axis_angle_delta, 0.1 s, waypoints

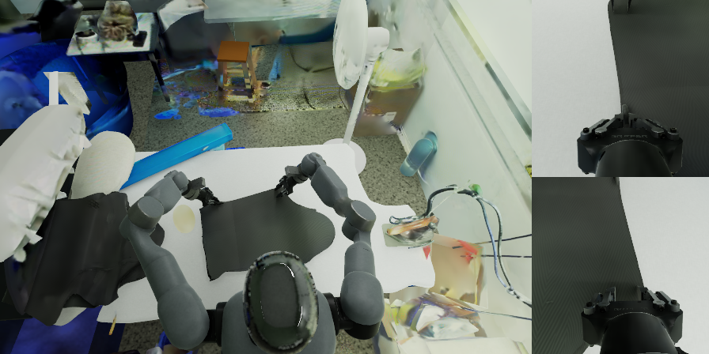R 633 -73 16, 4 51 -86, 99 7 9, 36. L 599 211 24, 9 -50 -86, -99 -9 -5, 10. Camera -104 29 1412, 51 -3 -86, -8 -100 -1

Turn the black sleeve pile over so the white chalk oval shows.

right position: 0.3 0.2 0.6; rotation: 0.92 -0.17 -0.36 0.1; gripper: 3.6
left position: 0.2 0.1 0.0; rotation: 0.49 -0.78 0.38 0.3; gripper: 0.0
